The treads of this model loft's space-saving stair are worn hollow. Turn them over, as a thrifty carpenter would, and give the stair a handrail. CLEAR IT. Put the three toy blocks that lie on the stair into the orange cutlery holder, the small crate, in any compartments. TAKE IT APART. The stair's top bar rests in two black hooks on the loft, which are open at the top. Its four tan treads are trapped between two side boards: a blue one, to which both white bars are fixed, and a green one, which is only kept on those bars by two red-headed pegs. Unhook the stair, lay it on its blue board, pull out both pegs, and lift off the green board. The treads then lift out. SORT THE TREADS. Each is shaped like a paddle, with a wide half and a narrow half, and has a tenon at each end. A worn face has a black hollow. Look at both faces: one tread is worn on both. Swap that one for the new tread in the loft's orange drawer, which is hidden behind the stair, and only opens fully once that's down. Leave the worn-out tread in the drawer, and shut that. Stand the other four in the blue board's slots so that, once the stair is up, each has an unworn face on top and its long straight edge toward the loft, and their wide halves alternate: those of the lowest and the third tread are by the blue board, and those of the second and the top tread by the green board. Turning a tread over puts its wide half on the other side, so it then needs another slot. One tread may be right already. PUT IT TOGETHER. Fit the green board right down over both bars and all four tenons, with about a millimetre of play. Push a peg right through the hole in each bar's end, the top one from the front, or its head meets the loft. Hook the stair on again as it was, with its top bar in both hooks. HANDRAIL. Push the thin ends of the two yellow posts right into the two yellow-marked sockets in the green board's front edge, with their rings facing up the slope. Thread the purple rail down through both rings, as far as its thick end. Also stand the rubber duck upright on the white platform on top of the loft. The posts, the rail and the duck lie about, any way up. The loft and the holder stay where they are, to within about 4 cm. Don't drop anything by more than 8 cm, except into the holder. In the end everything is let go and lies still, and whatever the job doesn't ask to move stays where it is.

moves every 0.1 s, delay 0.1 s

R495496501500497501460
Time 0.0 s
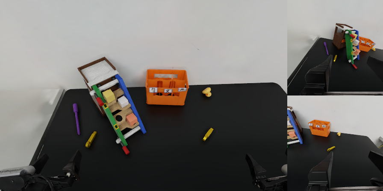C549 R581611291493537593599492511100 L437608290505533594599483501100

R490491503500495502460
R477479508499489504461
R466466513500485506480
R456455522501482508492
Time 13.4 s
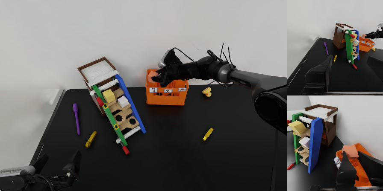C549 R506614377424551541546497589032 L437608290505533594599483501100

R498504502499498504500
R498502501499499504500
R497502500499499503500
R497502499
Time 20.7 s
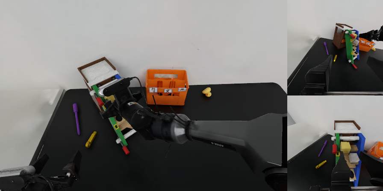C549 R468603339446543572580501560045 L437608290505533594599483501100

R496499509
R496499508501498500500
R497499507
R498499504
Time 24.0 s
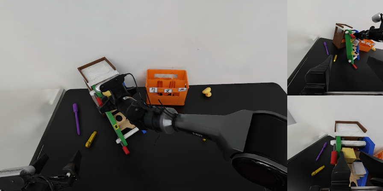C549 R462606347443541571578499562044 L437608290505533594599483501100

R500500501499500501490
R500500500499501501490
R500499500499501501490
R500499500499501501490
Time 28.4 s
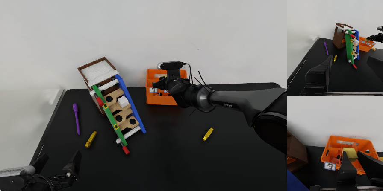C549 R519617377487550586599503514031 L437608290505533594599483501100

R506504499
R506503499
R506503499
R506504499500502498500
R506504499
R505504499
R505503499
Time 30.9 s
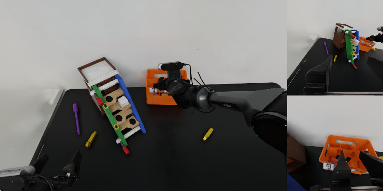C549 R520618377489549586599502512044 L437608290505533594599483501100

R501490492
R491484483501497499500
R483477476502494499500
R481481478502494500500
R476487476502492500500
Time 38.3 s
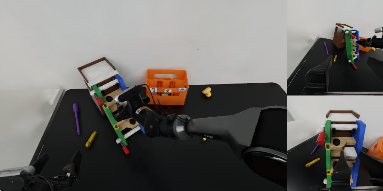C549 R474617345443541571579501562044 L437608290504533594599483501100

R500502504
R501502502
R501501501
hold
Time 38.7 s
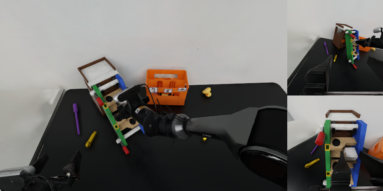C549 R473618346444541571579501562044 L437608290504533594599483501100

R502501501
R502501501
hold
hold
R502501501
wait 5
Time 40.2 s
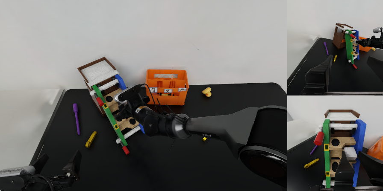C549 R474618346444542572579501561034 L437608290504533594599483501100

R500500500500500500490
R500500500500500500490
R500500500500500500495
R500500500500500500495
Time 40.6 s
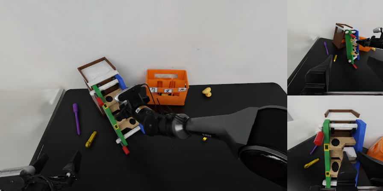C549 R474618346444542572579501561031 L437608290504533594599483501100

R501497497500500500495
R503495495500500500505
R508488488
R513481481
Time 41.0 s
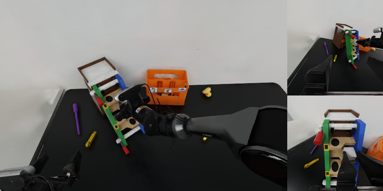C549 R474617346444542572579501561031 L437608290504533594599483501100

R514474481501497502500
R511471483502495504500
R507471490501492506500
R506472496501490507500
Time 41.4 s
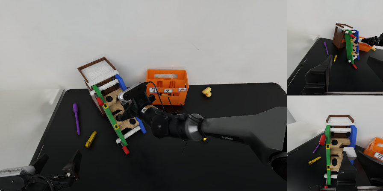C549 R479610341442540570578502563031 L437608290504533594599483501100

R509476500500490506500
R511480500499491504500
R514485501498492501500
R518488503497494499500
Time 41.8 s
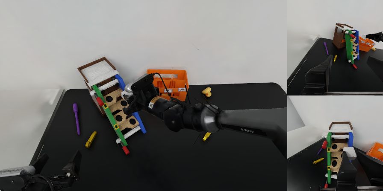C549 R481602342433537565571507570031 L437608290504533594599483501100

R518494516496498497500
R517499528495502495500
R510499524497503496500
R506502528497505496500
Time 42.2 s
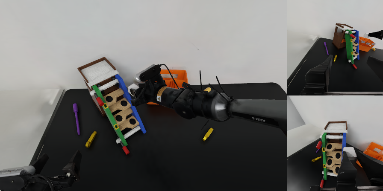C549 R487601348434542562571508570031 L437608290504533594599483501100

R504505533497506495500
R504507540496508494500
R504505530497507496500
R507505529496508496500
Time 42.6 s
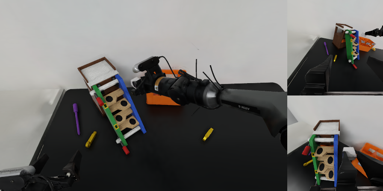C549 R489603359441548565576506565031 L437608290504533594599483501100

R509506532496509496500
R512506539495511496500
R510505530497508496500
R514506529497508496500
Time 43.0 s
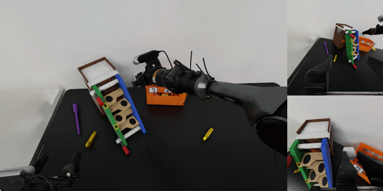C549 R492605370450554567582506556031 L437608290504533594599483501100

R516506531497510496500
R520506536496512496500
R516504526497510497500
R519506524497510497500
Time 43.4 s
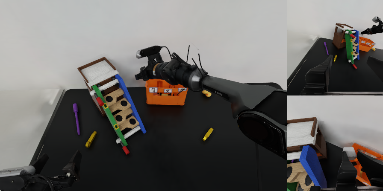C549 R496608380460559570588504547031 L437608290504533594599483501100

R519506524498510497500
R520506525498511497500
R518505520499509497500
R513507513500506498500
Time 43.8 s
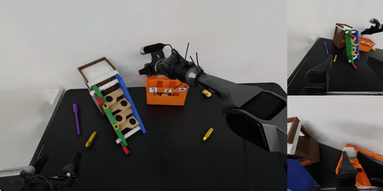C549 R502611388470563572593503537031 L437608290504533594599483501100

R509508509500504499500
R506509507501503499500
R505507507
R504505506501502499500
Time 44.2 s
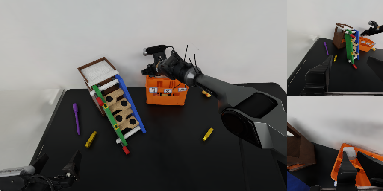C549 R505615390474565572595501533031 L437608290504533594599483501100

R503501505
R501501504
R501502503
R500504503
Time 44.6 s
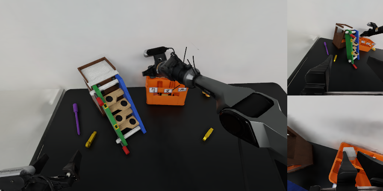C549 R506618391476565572595501531031 L437608290504533594599483501100

R500503502
R499501502
hold
hold
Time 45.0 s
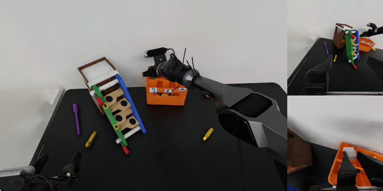C549 R506619392476565572595501531031 L437608290504533594599483501100

hold
hold
hold
hold
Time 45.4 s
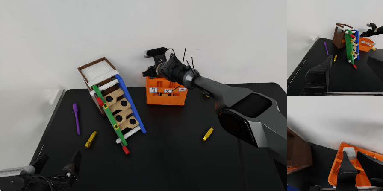C549 R506619392476564573595501531031 L437608290504533594599483501100

hold
hold
hold
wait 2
R500500500500501500514 L500500500500500500468
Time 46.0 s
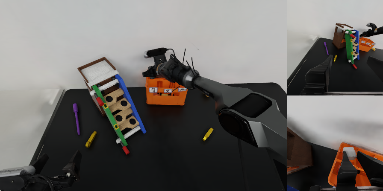C549 R506619392476564573595500531030 L437608290504533594599483501100

R500500500500501500514 L500500500500500500468
R500500500500500500508 L500500500500500500481
hold
hold
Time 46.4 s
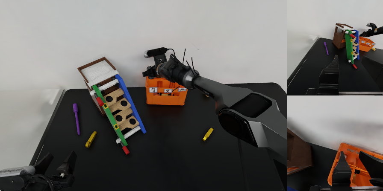C549 R506619392476564573595500530043 L437608290504533594599483501069

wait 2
R500496498 L501501500498501501500
R500492497 L501502500495501502500
R501486495 L503505500490503504500
R502480493 L504506500485504505500
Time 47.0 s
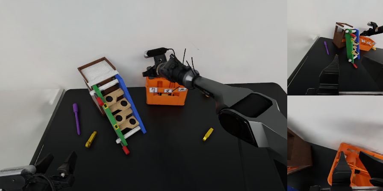C549 R506618392476564573595500531043 L437609290505536593599484501069

R502479493 L507507501482506506500
R502482493 L509508501480508506500
R501489494 L511508502479510505500
R501495495 L512508503479511504500
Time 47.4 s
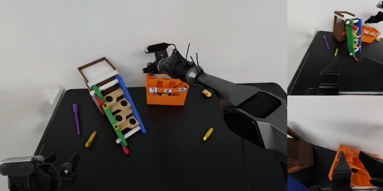C549 R507612391476563574595500531043 L439611290507554584600491498069

R500498496 L513508505479512502500
R500500496 L514507506480514501500
R500499497 L516506508481516498500
R499499497 L519505510483517496500
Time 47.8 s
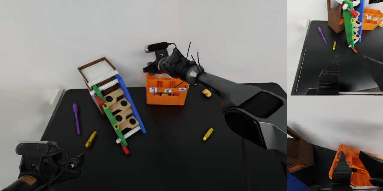C549 R507612391476563574595500531043 L442614291514573567599493487069

R499499497 L521505512484518494500
R499498497 L520505514485517494500
R499498497 L519505517486518492500
R499499497 L519505520487518490500
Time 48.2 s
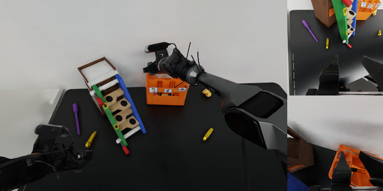C549 R507612391476563574595500531043 L448616295529582549594485471069

R499498497 L519506523490518487500
R499498497 L519506526491518485500
R499498497 L518507529494517483500
R499498497 L517507532496517481500
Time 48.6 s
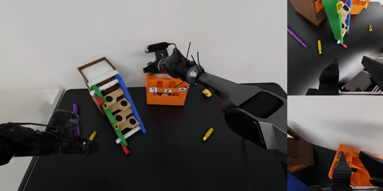C549 R507612391476563574595500531043 L452619303546583531585469457069

R499498497 L515509535500515480500
R499498498 L513510537503514479500
R499498499 L509512538506511478500
R499497499 L506512536507509479500
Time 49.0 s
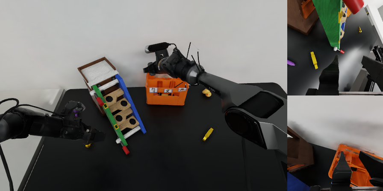C549 R508612390476564573595500530043 L456624315566573520569453446069

R499497499 L505508529507506483500
R499497499 L503506523507504486500
R499497499 L502504519506503488500
R500497499 L501504517506502489500
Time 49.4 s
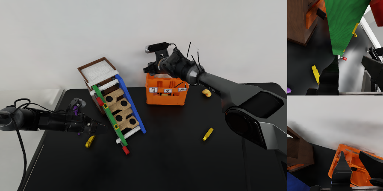C549 R508612390476564573595500530043 L456629324577560520558446439069

R500498499 L501502515505502490500
L502500512505502491500
L502498509504501492500
L502498508503500494500
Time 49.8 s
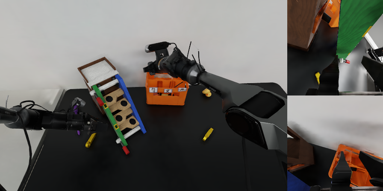C549 R508611390476564573595500530043 L456632328582554521553445436069

L501499508503500495500
L501499509504499496500
L501499508504499496500
L501497506503499496500
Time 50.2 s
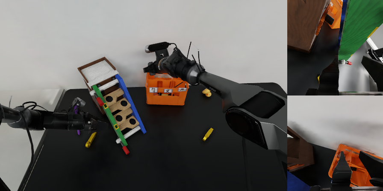C549 R508612390476564573595500530043 L456633330583551522552445434069

L501496504502500497500
L501496503501500497500
L501495502501500497500
L502496502501500497500
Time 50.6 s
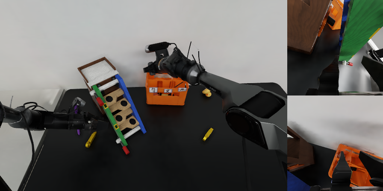C549 R508612390476564573595500530043 L455634331583551524552446434068

L502495502501500497500
L502495501501500497500
L502495501501500497500
L502495501501500497500
L502495501501500497500
L502495501501500497500
L502496501
L501497501
hold
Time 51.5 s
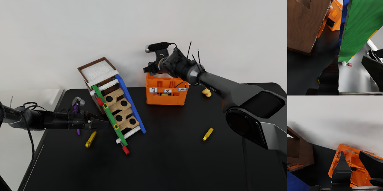C549 R508612390476564573595500530043 L456633331584549524551445434068

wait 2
L501500501
L502501502500500499500
L503502503
L505502504
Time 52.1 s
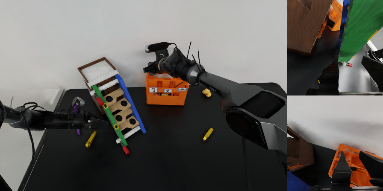C549 R508612390476564573595500530043 L456633332584548524551445434068

L505502504501500499500
L505502503
L504502502
L504501501
